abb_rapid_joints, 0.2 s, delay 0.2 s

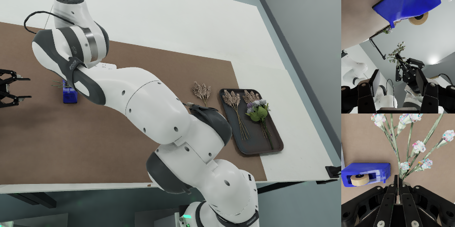R joints 73 40 -41 -69 29 99 117, 475 133 155, -7 3 -100, -99 -14 6, 4. L joints 16 17 1 -136 -78 82 4, 463 303 127, 14 -99 2, 85 13 51, 62. Camera -36 -5 851, 49 -27 -82, -8 -96 27
T_ROB_R: MoveAbsJ [73.2,40.2,-40.7,-69.4,28.9,99.3,116.6], vmax, fine, tool0;
T_ROB_R: g_MoveTo 4.1;
T_ROB_L: MoveAbsJ [16.5,16.6,0.8,-136.3,-78.4,82.4,3.7], vmax, fine, tool0;
T_ROB_L: g_MoveTo 62.1;

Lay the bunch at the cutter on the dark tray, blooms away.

T_ROB_R: MoveAbsJ [76.0,30.5,-47.2,-88.7,24.2,105.8,106.8], vmax, fine, tool0;
T_ROB_R: g_MoveTo 0.5;
T_ROB_L: MoveAbsJ [17.5,15.7,0.0,-136.8,-76.5,82.8,56.5], vmax, fine, tool0;
